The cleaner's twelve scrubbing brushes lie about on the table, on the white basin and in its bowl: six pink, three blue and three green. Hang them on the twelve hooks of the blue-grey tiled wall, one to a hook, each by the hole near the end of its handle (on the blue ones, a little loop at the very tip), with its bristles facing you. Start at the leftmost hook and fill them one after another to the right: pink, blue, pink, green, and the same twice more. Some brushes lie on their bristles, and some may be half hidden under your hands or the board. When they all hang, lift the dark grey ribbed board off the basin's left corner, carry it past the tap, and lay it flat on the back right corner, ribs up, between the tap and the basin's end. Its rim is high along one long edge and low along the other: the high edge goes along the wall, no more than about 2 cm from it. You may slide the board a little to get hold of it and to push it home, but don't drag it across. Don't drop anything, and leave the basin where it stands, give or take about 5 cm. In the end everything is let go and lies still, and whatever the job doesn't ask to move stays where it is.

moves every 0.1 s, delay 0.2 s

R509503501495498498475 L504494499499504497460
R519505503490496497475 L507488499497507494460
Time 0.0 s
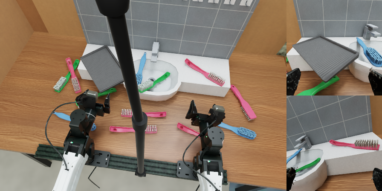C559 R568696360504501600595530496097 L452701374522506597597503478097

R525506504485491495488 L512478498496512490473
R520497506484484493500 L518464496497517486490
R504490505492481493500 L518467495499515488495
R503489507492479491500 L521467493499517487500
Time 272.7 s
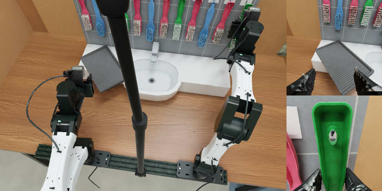C559 R607644432526504597597497475026 L440676379503525597600501497056

R502500507
R501501506
R501503507
R501502507
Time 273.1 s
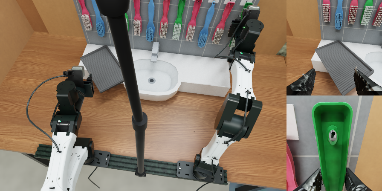C559 R608644434526504597597495475026 L441676379503525597600501497056

R501501506500499500500
R500501506
R500501506
R500503506
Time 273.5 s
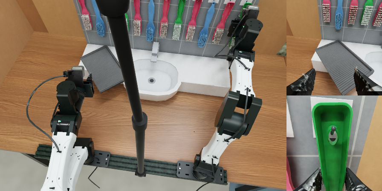C559 R608646436526505597597495475026 L440676379503525597600501497056

R499502505
R499500503
hold
hold
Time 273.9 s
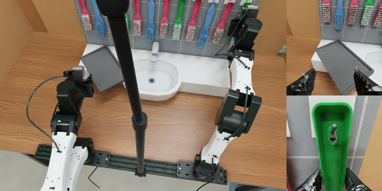C559 R608647438525505597597495475026 L441676379503525597600501497056

hold
R499499500500499500518
R499499500500499500518
R499500500500499500510
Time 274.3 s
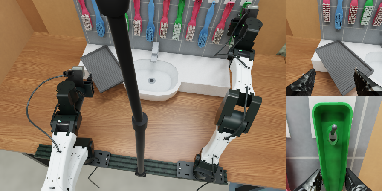C559 R609646438525505597597495475030 L441676379503525597600501497056

hold
R500502500
R500502500
R500502500
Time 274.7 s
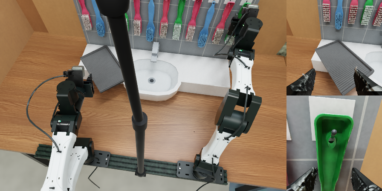C559 R609646438525504597597495475043 L441677379503525597600501497056

R500502500
R500502500
R500502500
hold
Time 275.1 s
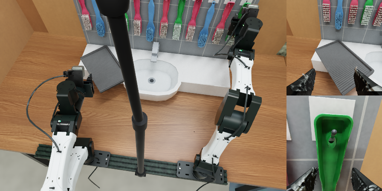C559 R608646438525504597597495475043 L441677379503525597600501497056

hold
hold
R501502500
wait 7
R498502485 L503502502498504501495
R495502470500501499500 L506505505496507502495
R494498471 L507503504497507502492
R486485466504499493500 L508500504498508503492
R480483462506498488500 L509498504498510504492
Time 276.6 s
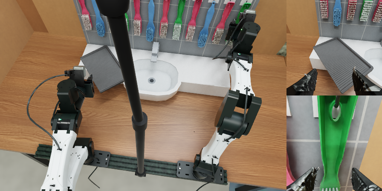C559 R607652435525510596597495476043 L442679380505529595600501494050

R477492461503497486500 L509498506497511505492
R473500466502496482500 L512496507497513505494
R466505472501495478500 L514493508498515506500
R469504480501496482500 L512490506500513505500
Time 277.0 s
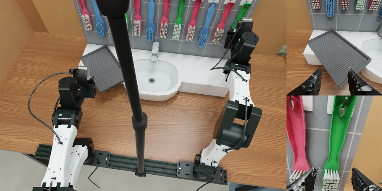C559 R603652425524504597596486477043 L444684382512537592599503486038

R468505480500496481500 L512491507499514505500
R468505477501496478500 L513491508498515505500
R472502479502497482500 L510489507500513505500
R472503479502497480500 L511491507500514505500
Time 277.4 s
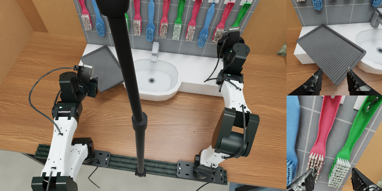C559 R593657420519502598593468483043 L448687384522545586596505473037

R470506477502497478500 L512493508499515505500
R475505479501498482500 L510488508501513504500
R474505479501498481500 L511490509500514504500
R472506477502498479500 L512491509499515505500
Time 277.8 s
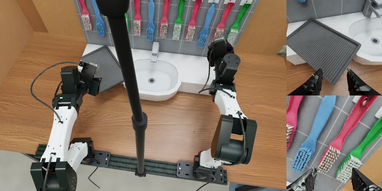C559 R583662415513499599586450489043 L451691386531554578591506460037

R476505479502499482500 L510490509501512504500
R476507479502499480500 L511491509501514504500
R475508477502499479500 L513492510499515504500
R478506480502499482500 L512490510500513504500
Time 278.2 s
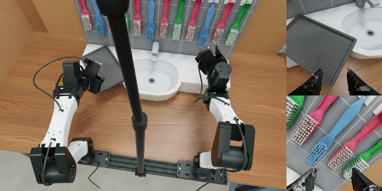C559 R573666410507498600576435493043 L453694388537561570586506449037

R477506480502499481500 L513491510501515504500
R475508478502499479500 L515491510500516504500
R479507480502499482500 L513491510501514503500
R479507479502499481500 L514493510500515503500
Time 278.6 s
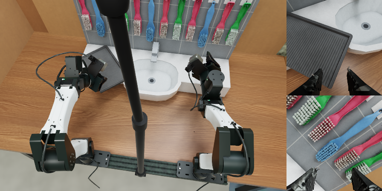C559 R564671405502498600562422497043 L456697390542568560579505439037

R476509478502499479500 L515493511499516503500
R479507480502499483500 L513492511501514502500
R480508480503500481500 L514495511501515502500
R478510478503500480500 L516497511499516503500
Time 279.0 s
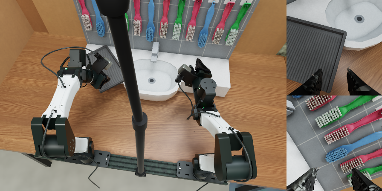C559 R554676399496499600545411501043 L459699392546574549571503429037

R481508481502500483500 L515496512500514502500
R484507482502500483500 L514498512501512502500
R486505483503501485500 L513498511501510501500
R485506483503500486500 L513500510501510501500
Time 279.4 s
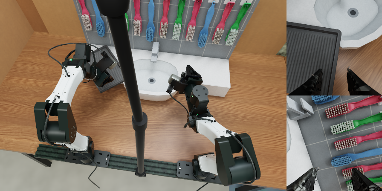C559 R545682394491500600527404503043 L462703394548579537561500421037

R489505486503501488500 L511500509501508501500
R493502488503502490500 L509499509502506500500
R495501489502502492500 L508499509503504500500
R497501490502502493500 L507499509503503500500
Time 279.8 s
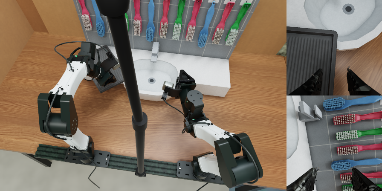C559 R539685391488501599513401502043 L466706395549582530554498416037

R498500491502501495500 L506499509503502500500
R497500491502501496500 L505500509503502500500
R496499491502501496500 L504501509503501500500
R496499491502501496500 L504502508
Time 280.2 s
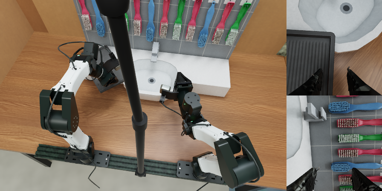C559 R537687389488502599505400503043 L468708396550582528552497415037

R499498492502502498500 L503501506
R501497493502502499500 L502501504
R503496494502502500500 L501501503
R503496494 L500501503
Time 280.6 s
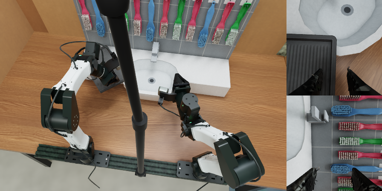C559 R535688388487503599501400503043 L469709397550582529551499414037

R503496494502501501500 L500501503
R502496494 L500501503
R502496496 L500501502
R501497498
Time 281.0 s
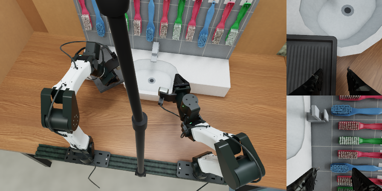C559 R535688388488502599500400502043 L469709397550582529551500414037

hold
hold
hold
hold
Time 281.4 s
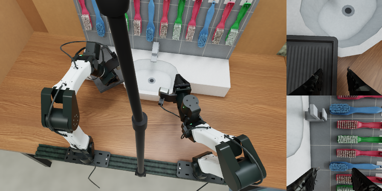C559 R535687387489501599501400501043 L469709398550582530551500414037

L505506503499500500493
L509513506499500500493
L512517506
L511517504
L509513503
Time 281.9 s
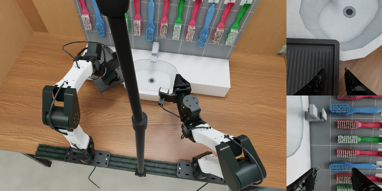C559 R535687387489501599501400501043 L471712400550581530551500414030

L506508502
L505507501
L504506502
L505507502
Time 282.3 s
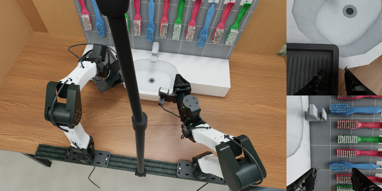C559 R535687387489501599501400501043 L474716401550581529551499414030

L505508502
L505508502
L504510500
L503510499
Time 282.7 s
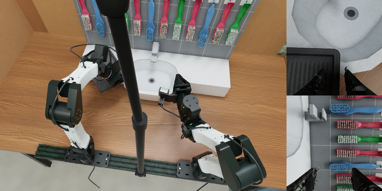C559 R535687387489501599501400501043 L475717402550581530551500414030

L501510497497500502500
L500510496497500502500
L500510497497500502500
L500510497497500502493
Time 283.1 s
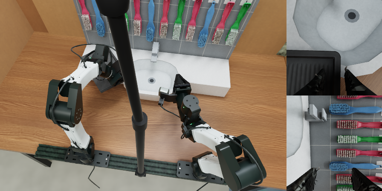C559 R535687387489501599501400501043 L476717403551580531551501414030

L500510497497500502493
L501509495497501501486
L502509494496501501486
L501509494496501501489
L500509495496500501492
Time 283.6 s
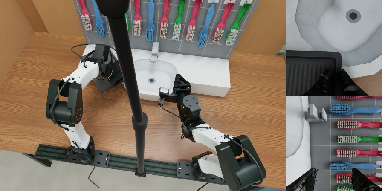C559 R535687387489501599501400501043 L476717404550580532552502414014

L500509494496500501495
L500509495496501501500
L500509495496501501500
L500509495497501501500
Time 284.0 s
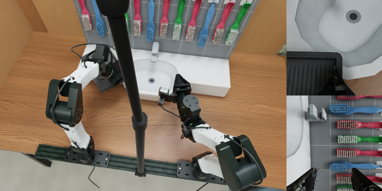C559 R535687387489501599501400501043 L476717404550580533552502414000

L500508495497501501500
L500509494496501501500
L500509494496501501500
L500509495497501501500
L500509495497501501500
L500509494496501501500
L500509494496501501500
L500509495497501501500
L492496490496500501500
L484484485496500501500
L473469480496496496540
L465454483500492492540
L467451491504487487521
L476452494506485482500
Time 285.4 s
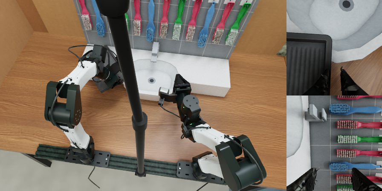C559 R535687387489501599501400501043 L471716396549584523554492416029

L482461491503483480500
L483467489500482479500
L484467489500481478500
L483466490500481478500
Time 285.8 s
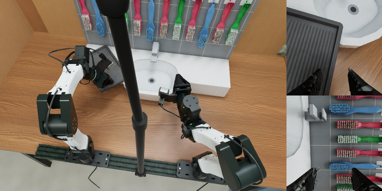C559 R535687387489501599501400501043 L461708393554578531567483428039

L483465490501481478500
L483466491501481478500
L484468491501482478500
L484470492501482478500
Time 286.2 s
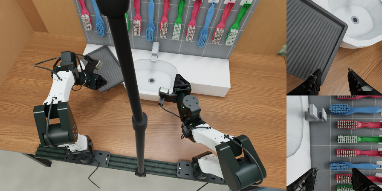C559 R535687387489501599501400501043 L454705389559570540577465446039

L484474494501483478500
L484477496501483478500
L485482498500484478500
L485484499500484478500
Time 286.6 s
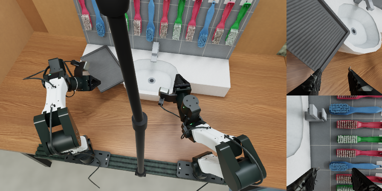C559 R535687387489501599501400501043 L448702386562561549578447466039

L485488501500484477500
L485491502500485477500
L486496503499486476500
L487500505498486475500
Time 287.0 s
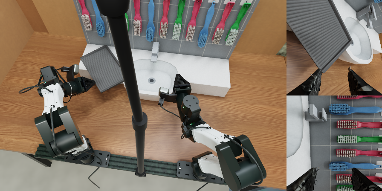C559 R535687387489501599501400501043 L443704386563551559570431485039

L487507507497487473500
L487510507495487472500
L488512506494488471500
L488512506493488471500
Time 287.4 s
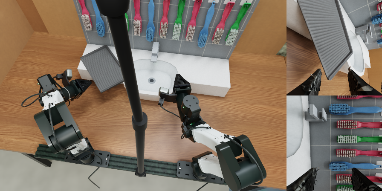C559 R535687387489501599501400501043 L438709390562539568556417496039

L488512507492488471500
L488511507491489472500
L491507505491492475500
L495500508493495482500
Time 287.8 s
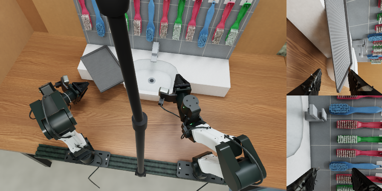C559 R535687387489501599501400501043 L434717394560527576535407505039

L497494511497498490500
L498490513501499495500
L498489514503500499500
L497488515503499501500
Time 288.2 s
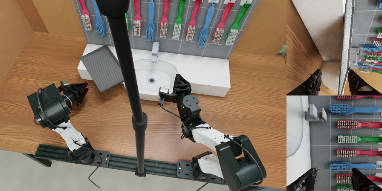C559 R535687387489501599501400501043 L433721396559523577518403515039

L496487516504499502500
L494485518506499503500
L493485519506499504500
L492485517506499504500
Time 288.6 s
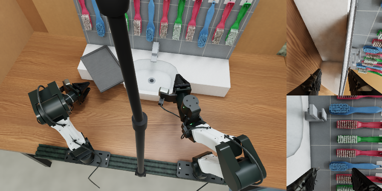C559 R535687387489501599501400501043 L434722398560523577514403518039

L492484514506499504500
L492484512506499504500
L493484511507499504500
L492483510507499504500
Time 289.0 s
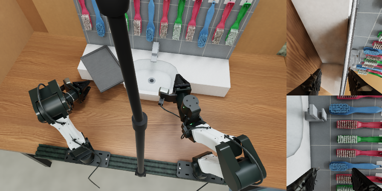C559 R535687387489501599501400501043 L435723399560523577514403519039

L493484510506499504500
L494486507505499503500
L496489505504500503500
L497491502503500502500
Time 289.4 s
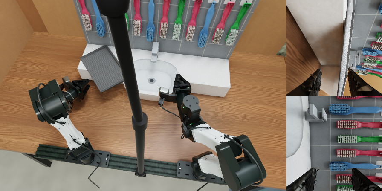C559 R535687387489501599501400501043 L434721401559522578515402516039

L498492502503500502500
L499496500
hold
hold
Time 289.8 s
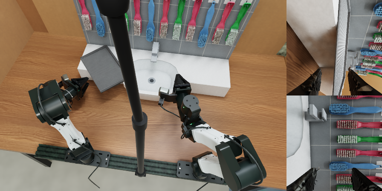C559 R535687387489501599501400501043 L433719402558521578517402514039

hold
L507502507
L511504514
L513506517
L508512512496498497500
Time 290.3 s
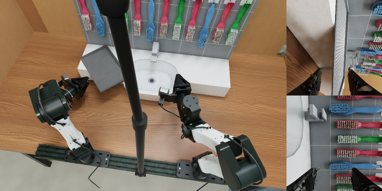C559 R535687387489501599501400501043 L434718403559520578519402510040

L505513510495497497500
L504513510495498497500
L505512510496498497500
L505511509496498498500
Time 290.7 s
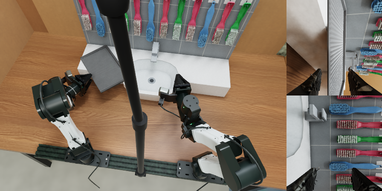C559 R535687387489501599501400501043 L437718407559519578520402509040

L505512508495498497500
L504511509496498498500
L504512508496498498500
L503511506496498498500
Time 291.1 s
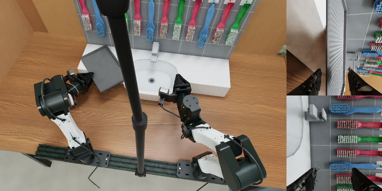C559 R535687387489501599501400501043 L439718410559519578520402509040

L502511504496498498500
L500510503497499498500
L500510502497499498460
L500509501497499498460
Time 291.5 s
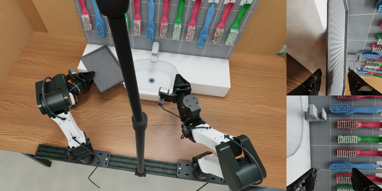C559 R535687387489501599501400501043 L440719411559520579520402510040

L501509501497499498486
L501512499497499499490
L501512499497499500490
L501511498497499501490
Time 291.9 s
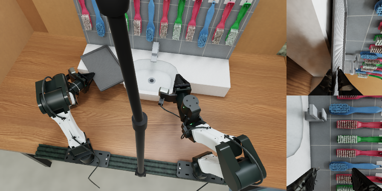C559 R535687387489501599501400501043 L440718412559518578517402510010

L501511498
L501511498
L501510498
L501510498
L501510498
L501510498
L501510498
L501510498
L503498499498498501490
L505485499498496501490
L509481497498489502490
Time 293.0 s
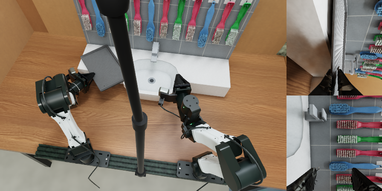C559 R535687387489501599501400501043 L440718412559518578516402510010

L511481495499483501491
L510492493498476500492
L508497493499472499493
L504500494498469499493
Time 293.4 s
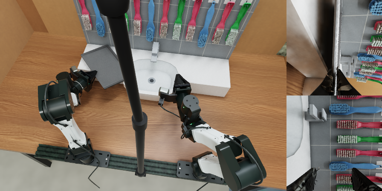C559 R535687387489501599501400501043 L445713412552520583517402513008

L500502495498467499493
L497503496498465499493
L494504497498463498493
L492504497498462499493
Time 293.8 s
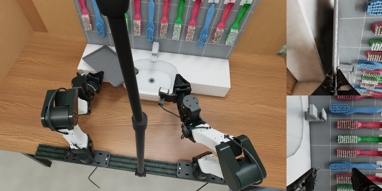C559 R535687387489501599501400501043 L453712410533520592515402516007

L488504496498461499493
L484507495499463499493
L480510496499466499493
L477511497499473499493
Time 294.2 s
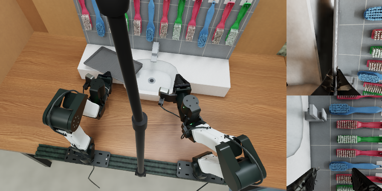C559 R535687387489501599501400501043 L461712410509520598511402519007

L475513496498479500493
L475515495498484500493
L479517494497487500493
L482519493497489501493
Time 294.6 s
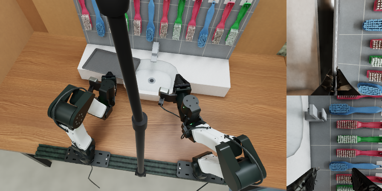C559 R535687387489501599501400501043 L461712411492518598507402519007

L483521493496490501493
L483520492495491501493
L483519492494492501493
L483517492495492501493
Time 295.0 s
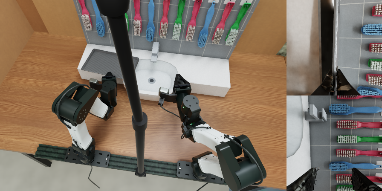C559 R535687387489501599501400501043 L460713411487516598505402517007

L483517492495493501493
L483518492494493501493
L483518492494493501493
L484517493495493501493
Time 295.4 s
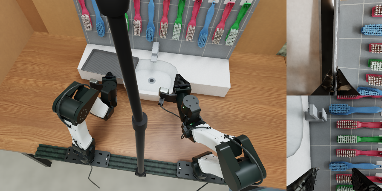C559 R535687387489501599501400501043 L460713411487516598505402517007

L483517493495493501493
L484517493494493501493
L485516493494494502493
L485515493495495501493
L486515493495495501493
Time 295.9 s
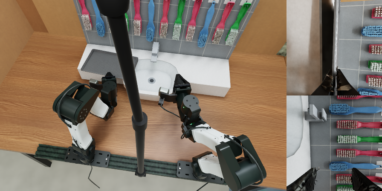C559 R535687387489501599501400501043 L459714411486516598504401517007

L488517493495496502514
L490519494495497502500
L494516496496498501500
L505495504503502497493
